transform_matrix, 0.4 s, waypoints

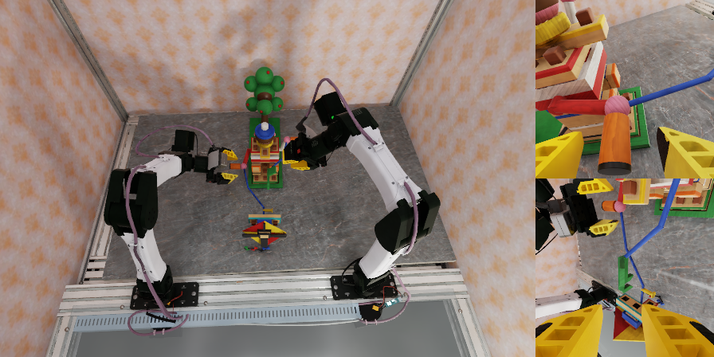R 294 -84 267, 4 69 -72, 1 -73 -69, 31. L 378 89 125, 5 -94 -33, -97 3 -25, 57. Camera -175 4 956, 52 -3 -85, -5 -100 0
right matrix: 0.999 0.014 0.041 0.294 -0.018 -0.726 0.688 -0.084 0.039 -0.688 -0.725 0.267; gripper: 0.031
left matrix: -0.251 -0.967 0.055 0.378 -0.328 0.032 -0.944 0.089 0.911 -0.255 -0.325 0.125; gripper: 0.057

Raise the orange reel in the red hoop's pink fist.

right matrix: 0.999 0.018 0.041 0.293 -0.015 -0.723 0.691 -0.084 0.042 -0.691 -0.722 0.268; gripper: 0.030
left matrix: -0.260 -0.963 0.066 0.380 -0.338 0.027 -0.941 0.089 0.905 -0.266 -0.333 0.129; gripper: 0.041
